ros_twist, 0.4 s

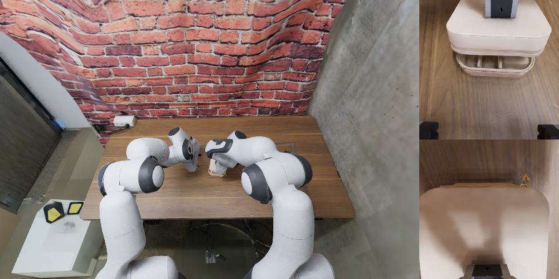R 589 -34 78, 4 41 -91, -99 16 3, 0. L 614 77 65, -5 -38 -92, -99 13 0, 76. Camera -73 -9 1140, 62 1 -79, -2 -100 -3

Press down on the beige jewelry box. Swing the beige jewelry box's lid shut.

right_twist: {linear: {x: 0.000, y: 0.009, z: -0.027}, angular: {x: 0.00, y: 0.00, z: 0.00}}
right_gripper: {position: 0.000}
left_twist: {linear: {x: 0.003, y: 0.018, z: -0.001}, angular: {x: 0.00, y: 0.00, z: 0.02}}
left_gripper: {position: 0.078}
